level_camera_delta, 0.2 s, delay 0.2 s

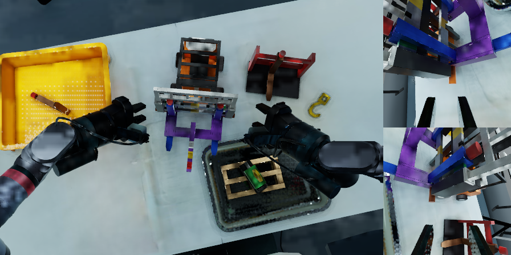R 180 829 204, -56 58 59, 8 -67 73, 47. L -142 865 225, 69 55 46, -7 69 -72, 27. Camera 992, 0 98 21, 100 0 0

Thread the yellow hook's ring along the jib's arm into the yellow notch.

R506485509500500500501 L500500500500500500501
